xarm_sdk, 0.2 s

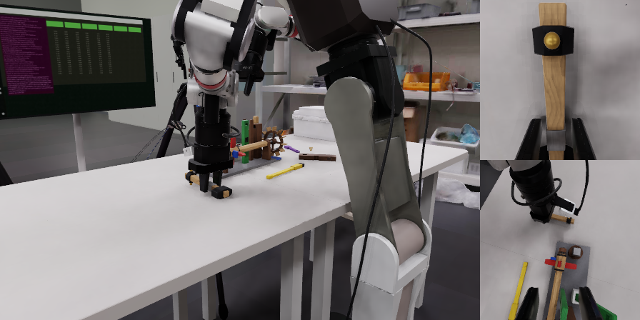R 268 35 246, -16 50 -85, 96 30 -1, 42. L 156 240 19, 9 0 -100, 0 -100 0, 30. Camera -592 821 316, 72 -66 -24, -68 -74 0
right.set_servo_cartesian([267.8, 35.0, 246.3, -179.7, -31.8, 107.1])
right.set_gripper_position(412)
left.set_servo_cartesian([155.5, 239.9, 19.4, -179.9, -5.4, 0.1])
left.set_gripper_position(296)

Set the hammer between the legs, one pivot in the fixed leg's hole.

right.set_servo_cartesian([267.8, 35.0, 246.2, -179.6, -31.7, 107.1])
right.set_gripper_position(418)
left.set_servo_cartesian([155.6, 239.9, 18.6, -179.9, -5.4, -0.3])
left.set_gripper_position(63)
